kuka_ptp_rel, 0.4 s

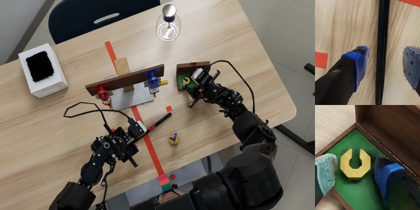R joints 19 30 -33 31 21 27 20, 356 -217 26, 75 39 -54, 46 -89 0, 30. L joints -24 -33 60 90 -29 -26 53, 225 54 55, 9 -33 -94, -97 -26 0, 29. Camera 76 21 1105, 21 -9 -97, -39 -92 0

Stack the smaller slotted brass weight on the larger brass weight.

R: PTP_REL {A1 -0.76, A2 0.60, A3 0.42, A4 1.54, A5 0.50, A6 -0.20, A7 -0.57}
R: GRIP(10.2)
L: GRIP(30.2)
